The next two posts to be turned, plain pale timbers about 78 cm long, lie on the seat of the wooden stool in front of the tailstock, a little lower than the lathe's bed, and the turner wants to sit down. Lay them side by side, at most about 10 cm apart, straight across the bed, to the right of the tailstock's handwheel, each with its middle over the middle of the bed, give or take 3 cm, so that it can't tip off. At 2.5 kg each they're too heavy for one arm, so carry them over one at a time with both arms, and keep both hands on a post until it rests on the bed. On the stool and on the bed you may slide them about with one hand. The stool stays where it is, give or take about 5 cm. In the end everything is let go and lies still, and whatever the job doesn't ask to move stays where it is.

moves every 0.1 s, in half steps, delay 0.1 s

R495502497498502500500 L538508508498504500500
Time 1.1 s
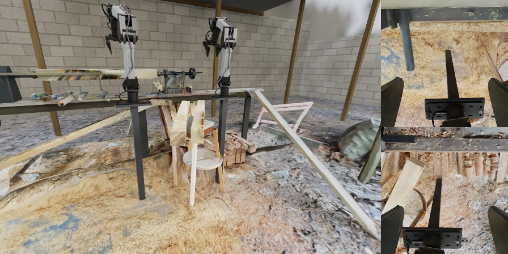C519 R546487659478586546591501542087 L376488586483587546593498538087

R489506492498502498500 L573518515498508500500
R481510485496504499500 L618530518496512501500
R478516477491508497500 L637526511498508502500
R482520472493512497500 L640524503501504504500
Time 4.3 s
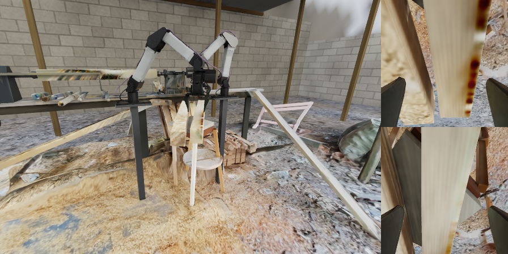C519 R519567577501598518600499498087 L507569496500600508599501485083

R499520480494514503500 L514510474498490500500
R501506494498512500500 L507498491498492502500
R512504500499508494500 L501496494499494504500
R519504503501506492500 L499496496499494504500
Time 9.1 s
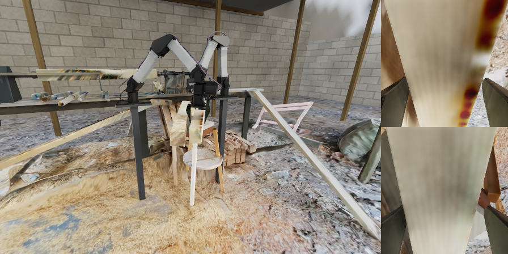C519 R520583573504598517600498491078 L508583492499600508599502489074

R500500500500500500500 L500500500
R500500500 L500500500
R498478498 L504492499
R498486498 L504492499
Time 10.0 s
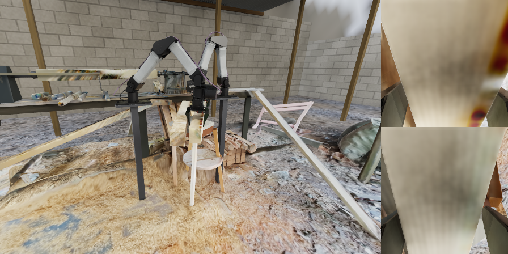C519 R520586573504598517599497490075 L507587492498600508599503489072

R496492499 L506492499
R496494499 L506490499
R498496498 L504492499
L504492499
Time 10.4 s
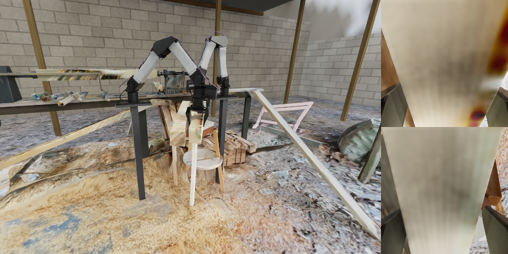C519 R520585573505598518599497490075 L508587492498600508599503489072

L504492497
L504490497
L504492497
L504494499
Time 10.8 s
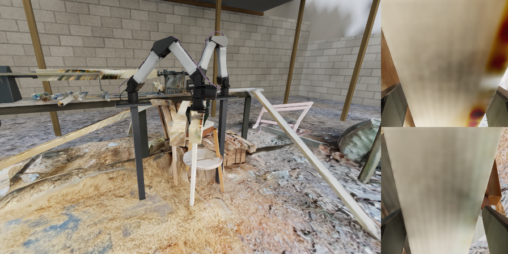C519 R520584573505598518599497490075 L508587492499600508599502489072

hold
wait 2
R491498493495502507500 L504500499
R484496486494504511500 L506500499500502498500
R481498483492504511500 L508502499
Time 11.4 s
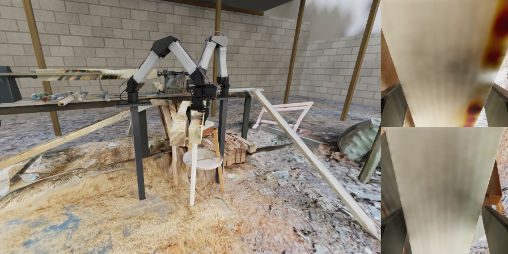C519 R519584573504598517600498490075 L508586492499600508599502489072

R483504480491504507500 L510502498
R487514484491504505500 L510506498
R490522485493504505500 L510508498
R494530487492504503500 L510512498
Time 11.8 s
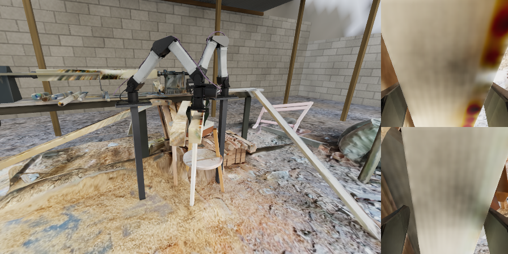C519 R517584571500599516600501490075 L508586492499600508599501489072

R496536488492504501500 L510514498
R497538490492504503500 L508518499
R497538490492504503500 L506520499
R497538490494504503500 L504522499
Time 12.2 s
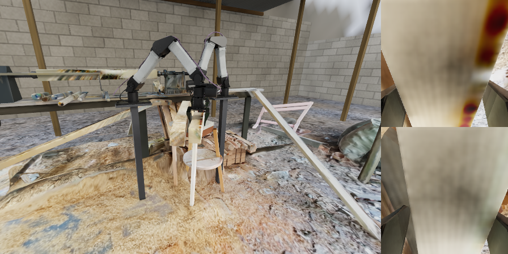C519 R517587571500599515600501490075 L509586491501600507599500488072

R499538492494504503500 L502526500
R501536494494504503500 L500528500
R505534495494504503500 L498528500
R505526495496504503500 L498528502
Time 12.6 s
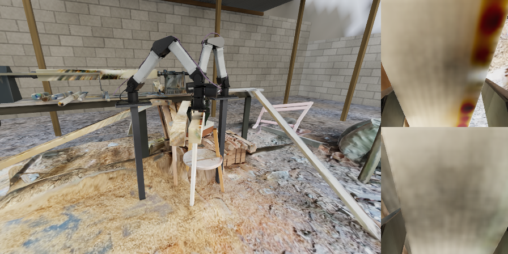C519 R517591571500599515600501490075 L510586491502600507599499488072

R505520495 L498528502
R505516495 L498528502
R506516497 L498528502
R506516499 L498528502
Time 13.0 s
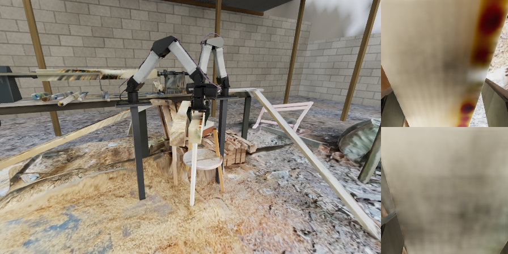C519 R517592570500599515599502490075 L510587491501600507599499488072

R506512499 L498522500
R504506499 L500508500
R504504497
R506502499
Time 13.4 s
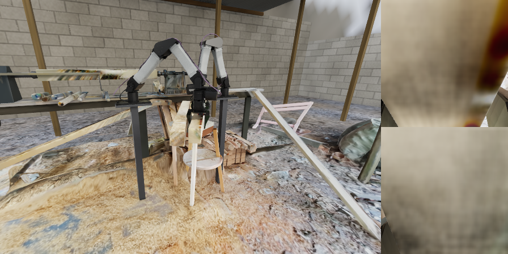C519 R517593570499599514599503489075 L509590491500600507599501488072

R506502499
R506500499
R504500499
hold
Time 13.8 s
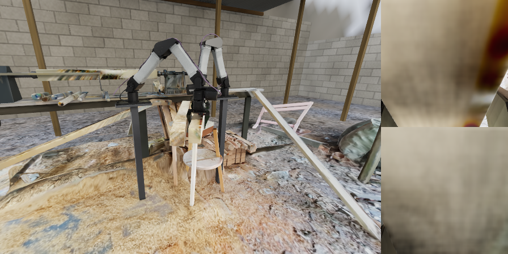C519 R517594570499599514599503488075 L509590491500600507599500488072

hold
hold
hold
hold
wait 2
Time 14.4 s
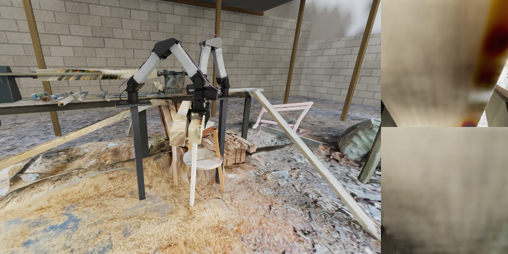C519 R517594570499599513599503488075 L509590491500600507599501488072

hold
R502500502500500498467 L498500500500500502470
R502500502500500498467 L498500500500500500471
R496498501500500502479 L506500499500500498481
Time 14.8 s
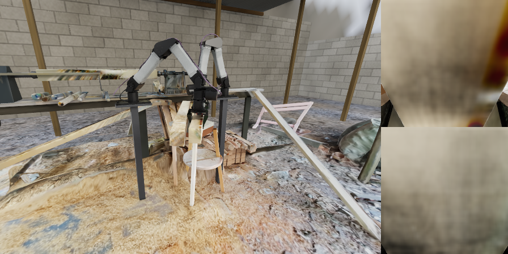C519 R519594570501599513599501488062 L508590491498600507599502488061

R494498501500498502482 L508500499500500498482
R494498501500498502482 L506500499500500498482
R494498501500500502482 L506500499
R494478501 L506480499
R494458501 L506460499
R494416503 L506418501
R495376505 L505376503
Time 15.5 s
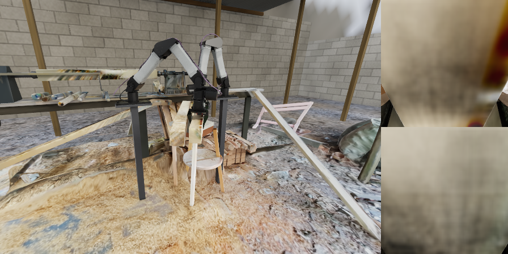C519 R519593570502599513599500488061 L509589491499600508599502488061

R491344505 L499336504
R484330504 L494304503
R485326508 L493288507493502497490
R488324516 L492286513493504497490
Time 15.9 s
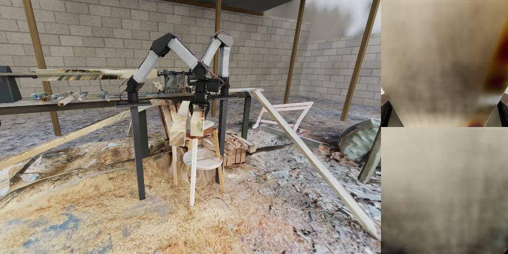C519 R520575572502599514599500489061 L511576493498599511599503489061

R492322526 L489286524493506497490
R495320531 L486288530493506497490
R494364525499504504490 L480334525493510497490
R494406515499508506490 L470380517496514499490
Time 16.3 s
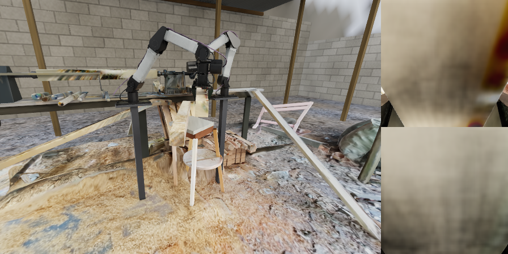C519 R520554575503599514600498493061 L514553496499600510600502494061

R491442507497510509490 L465420507496514501490
R488454504498508510490 L468434505498514500490
R488454504498508510490 L468434505498514500490
R488454504498508510490 L468434505498514500490
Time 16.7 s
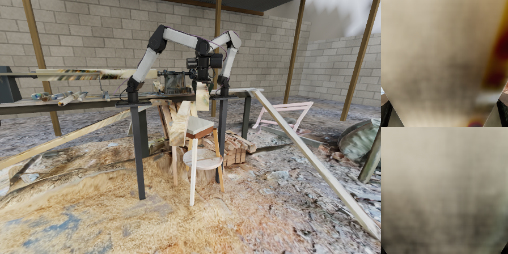C519 R520550576504599514600497493061 L514549497499600509600502493061

R488456504497508509490 L470436505498514498490
R490464500497506509490 L474446502498512498490
R491480497499504506490 L486462500497508496490
R493494495 L500480498
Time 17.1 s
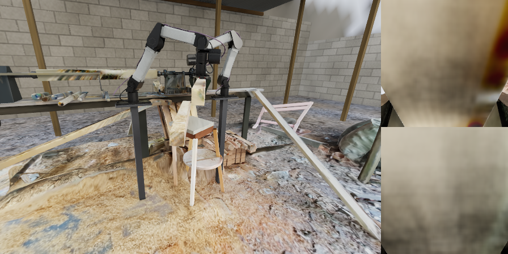C519 R519545577502599513599500488061 L510543498497600508599504488061

R493502497 L512492498499498494490
R491502497 L514498498499496494490
R491502497 L514500498499496494490
R492502499 L512502498
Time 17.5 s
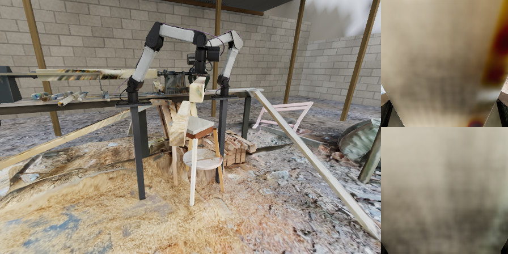C519 R519544577502599513599500487061 L509540498497600508599504487061

R492502499 L512502498
R492502499 L512502498
R492502499 L512502498
R492502499 L512502498
R492502499 L512502496
R492502499 L510502497
R492502499 L508502497
R492500499 L506502499
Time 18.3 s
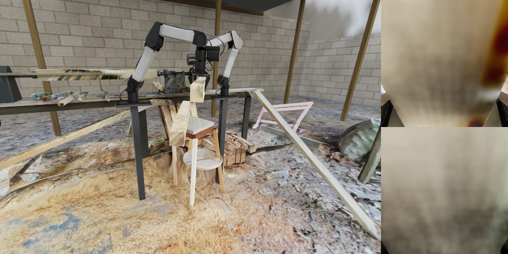C519 R519544576502599513599499488061 L510540498498600508599503487061

R492500499
R492500499
R498500514499502504490 L496502517504502499490
R505500532501506504490 L493500533506506499490
R519500560501512504490 L486500565510514498490
R535498586503520504490 L478500592514522498490
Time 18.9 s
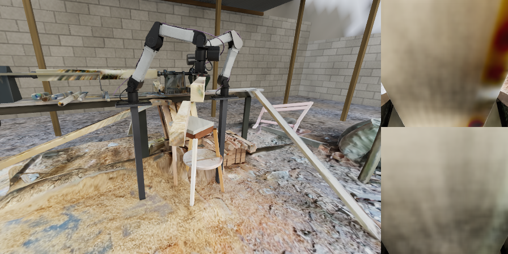C519 R519544578502599513599500488061 L509540499499600508599502487061

R551500606504524501490 L477500617520528497490
R560500614506526499490 L481502628522530497490
R564504616505524495490 L490504631523528494490
R566506613507522495490 L496504630523528492490
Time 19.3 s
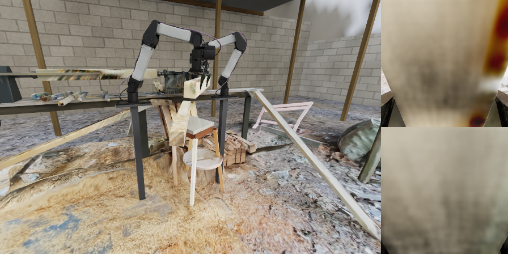C519 R524543595501599514597502476061 L505539518500599515597503477061

R562508614507518495490 L504502631525524490490
R558508613507514495490 L510500630523520490490
R556510617509508495490 L518498631523514490490
R547510624512504496490 L522498630523510492490
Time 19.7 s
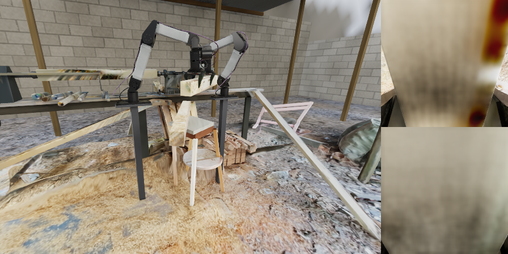C519 R533543612505599513593500464061 L505539538507597522594501465061

R542506631514500498490 L528498633525508494490
R542500639516498500490 L535498638525504494490
R544494645518496501490 L544500641526502496490
R547492649520494499490 L552508642524502496490
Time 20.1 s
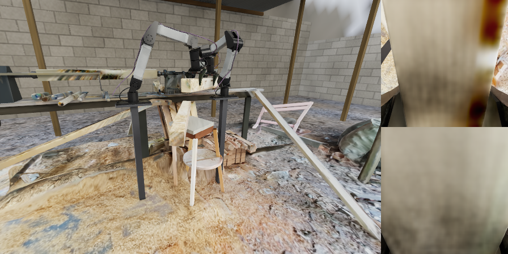C519 R541545629509599511591497458061 L508537557514594529591499459061

R547492651522494501490 L556514643522500499490
R545490651524494500490 L556516643524500498490
R546490653524494498490 L555510645526500496490
R544490653526496498490 L551506646527502494490
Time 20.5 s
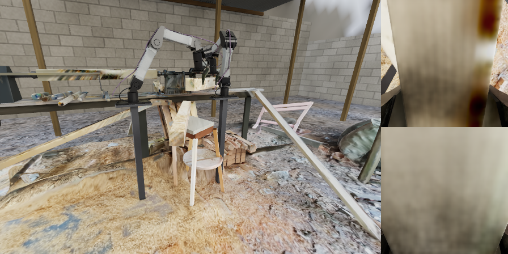C519 R549545648510599514590497457061 L515537577517592535591499458061

R536488656528496496490 L543502651529500493490
R533488661530496495490 L538500656529500493490
R519484663535496493490 L528502658531500493490
R509482667539496490490 L521498661535500491490
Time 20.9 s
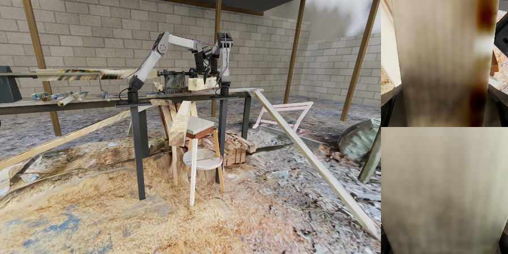C519 R553546667510598517591498458061 L519538596520589541591499458061

R495480667552492484490 L516496655539496488490
R488476670561490476490 L516492655542492485490
R484476674573488473490 L520494655544488483490
R479474681578486470490 L523496660546486485490
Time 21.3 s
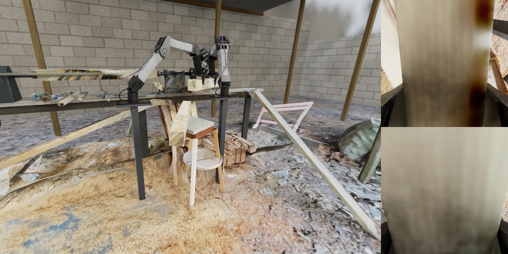C519 R550549686513595529592500460061 L518541613522585548591500459061

R489480668571488475490 L531508649543486487490
R499484654565490478490 L537514638541486490490
R509484622554492482490 L542510613539490490490
R513480601546494485490 L539504593539492490490
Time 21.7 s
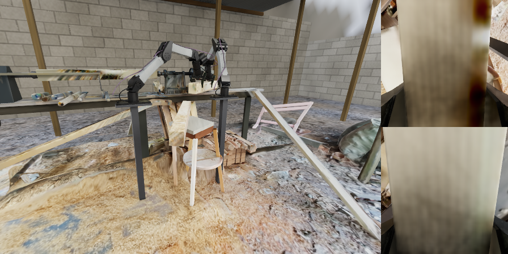C519 R546556701516587546594501466061 L518548626520583552593500464061

R512470579540496486490 L534488578537494490490
R512468567537496488490 L529478568533494493490
R511468561533498489490 L526476565533494493490
R511468559533498489490 L526474563531494493490
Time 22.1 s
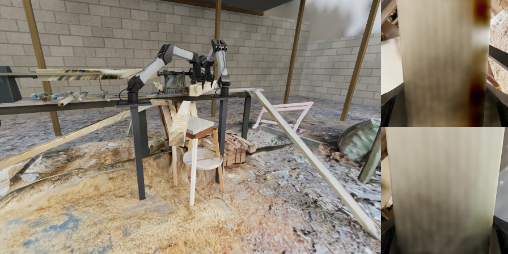C519 R546557705517585551595501467061 L519551629520582554594500466061

R511468557533498489490 L524474561531496493490
R513468557533498489490 L524472563531496493490
R512468553531498491490 L521472559531496493490
R509468547527500492490 L520468554529496493490
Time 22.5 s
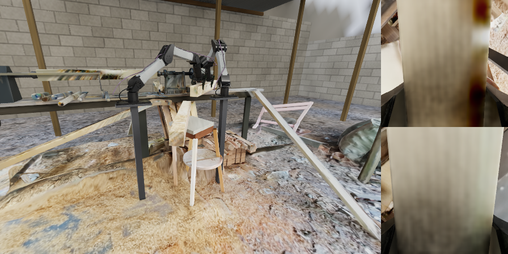C519 R547557707517583554595501468061 L520552631520581556594500466061

R508470539523500494490 L515468546525496494490
R505472532518502497490 L512472539522496497490
R504476526516502498490 L509476533520496497490
R503478518510504500490 L506480525516496498490
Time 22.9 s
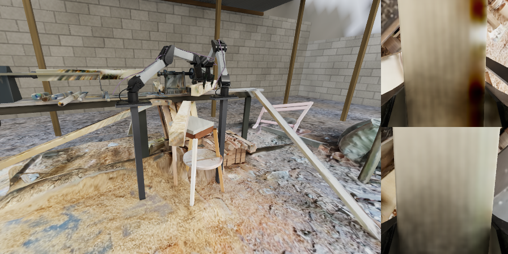C519 R547556711519578559595500470062 L521550634521577560594501466061

R502482510508504501490 L503486518512496496490
R503486504 L502490512508496497490
R502490500 L501494508504496497490
R502492498 L501496504
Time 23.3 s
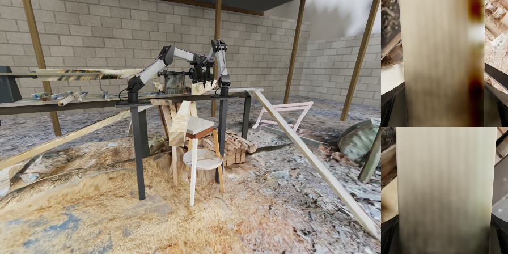C519 R548555713519576562595500470062 L522549636522574564594502466061

R502492498 L501496504
R502492498
R502492498
R502492498
R502492498
R500492498
R500492498
R502492498
R502494498
R500494498
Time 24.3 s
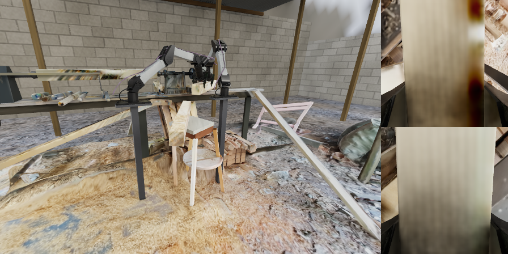C519 R548555713519576562595501470062 L522548636521573565594503466061

R500494498
R500494498
R498496498
R496498499
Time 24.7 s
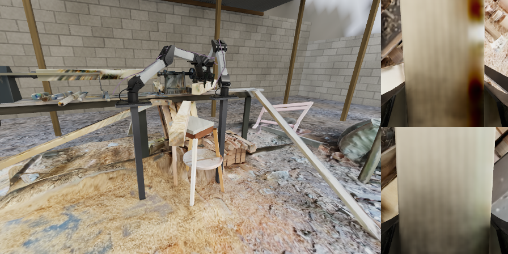C519 R548554713520576562595500469062 L523548636522573565594503466061

R496500499
R496500499 L496504501
R496502499 L498504500
R496504499 L498514500
R496506499 L498526500
R496508499 L498534500
R496510499 L498542500
R496512499 L498548498
R494512499 L498550498
